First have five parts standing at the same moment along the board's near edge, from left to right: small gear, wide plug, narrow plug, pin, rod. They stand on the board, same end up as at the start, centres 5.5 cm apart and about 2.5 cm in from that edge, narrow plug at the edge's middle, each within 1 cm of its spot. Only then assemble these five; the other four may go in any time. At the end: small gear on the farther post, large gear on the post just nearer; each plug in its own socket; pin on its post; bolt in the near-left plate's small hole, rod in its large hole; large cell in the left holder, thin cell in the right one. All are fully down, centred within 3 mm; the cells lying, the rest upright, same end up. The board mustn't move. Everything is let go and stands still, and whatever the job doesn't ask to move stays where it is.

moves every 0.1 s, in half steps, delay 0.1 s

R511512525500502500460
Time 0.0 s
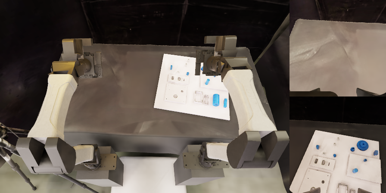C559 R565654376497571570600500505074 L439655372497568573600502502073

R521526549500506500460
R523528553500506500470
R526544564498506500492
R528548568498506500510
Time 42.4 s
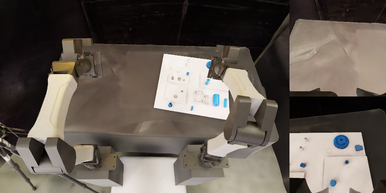C559 R587678389514573567598499481041 L439654372497568573600502502073

R562498570506490500500
R564504570506490500500
R566508570508492500500
R564510568508492500500
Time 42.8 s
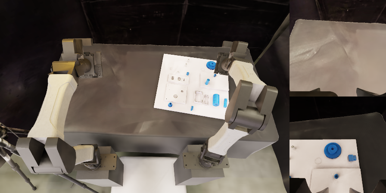C559 R597682398513573567598499482041 L439654372497568573600502502073

R543502549508492500500
R537502546508492500500
R534504542508492500500
R537506546508492500500
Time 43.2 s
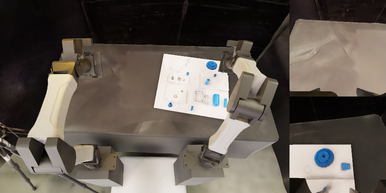C559 R604686404512573567599499483041 L439654372497568573600502502073

R538510540506494500500
R532506532504494500500
R526500530506494500500
R522496527506496500500
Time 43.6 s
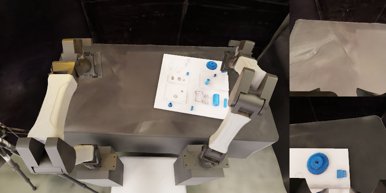C559 R609690408512573567599499484041 L439654372497568573600502502073

R519498523506496500500
R515502519506496500500
R511506515506496500500
R511510513506496500500
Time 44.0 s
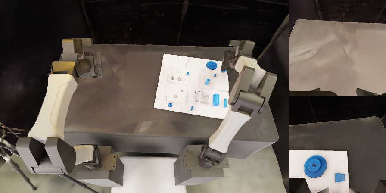C559 R610690410512573568599499484041 L439654372497568573600502502073

R510510509
R508512504
R506514498
R504516498
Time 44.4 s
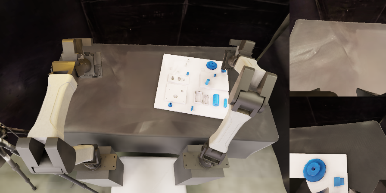C559 R610690411513570570599498484041 L439654372497568573600502502073

R504514496
R504516496498496504500
R504514496
R502510498
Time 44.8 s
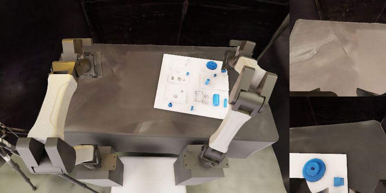C559 R611691411512571570599499485041 L439654372497568573600502502073

hold
hold
hold
hold
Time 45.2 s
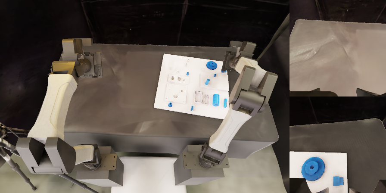C559 R611692411510571570599500486041 L439654372497568573600502502073

hold
R500502504
R500506508
R499510512500498500500
R499510518
R499506522502496500500
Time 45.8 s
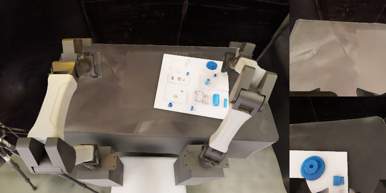C559 R611695411509573568599500486041 L439654372497568573600502502073

R500498528504496498500
R502488528506496496500
R502486528508498496500
R505490526508498496500
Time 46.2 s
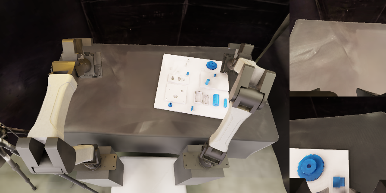C559 R611698412508574567599501487041 L439654372497568573600502502073

R504494528506498496500
R504498528506500498500
R502494528506500498500
R503494526508500496500
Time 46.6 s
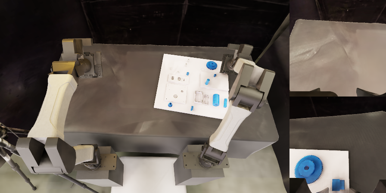C559 R612700413508574567599501487041 L439654372497568573600502502073

R503492526508500496500
R503494526508500496500
R501494522506500498500
R499494520
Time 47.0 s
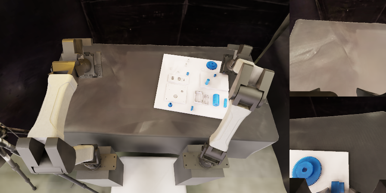C559 R612701414508573568599500487041 L439654372497568573600502502073

R499492520
R499492518
R499492518
R499492518
R499494516
R497492514
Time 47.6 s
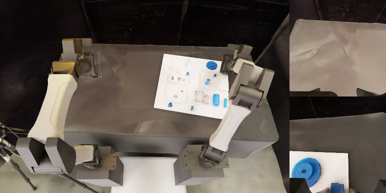C559 R612701415509572568599500487041 L439654372497568573600502502073

R497494512
R498494508
R498494504
R500494502
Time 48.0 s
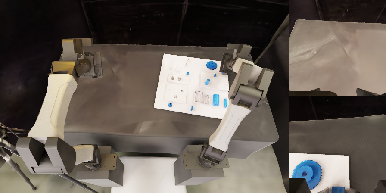C559 R612701416508572569599500488041 L439654372497568573600502502073

R500494500
R502494500
R502494500
R502496500
R502496500
R502496500
R502496500
R502496500
R502496500
R502496500
R502496500
R502496500
R500496500
R500496500500500498460
R500496500500500498460
